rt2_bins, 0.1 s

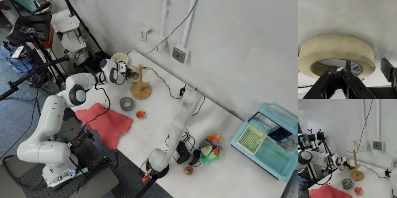R 786 349 16, 61 -10 -79, 16 99 0, 53. Camera 256 -511 1484, 29 35 -89, 77 -64 1

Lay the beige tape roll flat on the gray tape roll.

0 128 128 128 128 128 128 103
